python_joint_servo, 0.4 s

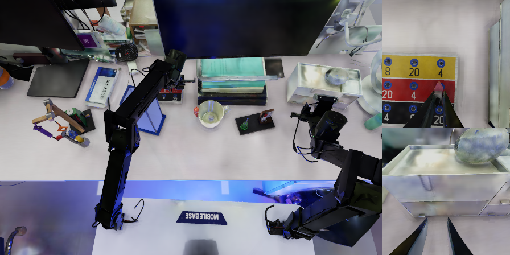R joints -17 101 40 39 -8 -2, 444 -410 66, 90 -12 -42, -14 -99 0, 27. L joints -18 141 128 -52 -12 -20, 540 131 49, 42 3 -91, 4 -100 -2, 11. Camera 7 5 866, 38 5 -92, 5 -100 -4
right.servo_j([-0.295, 1.768, 0.694, 0.679, -0.147, -0.041])
right.gripper.move(0.027)
left.servo_j([-0.322, 2.468, 2.228, -0.903, -0.213, -0.354])
left.gripper.move(0.011)

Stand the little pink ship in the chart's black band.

right.gripper.move(0.028)
left.servo_j([-0.320, 2.474, 2.192, -0.866, -0.212, -0.352])
left.gripper.move(0.000)
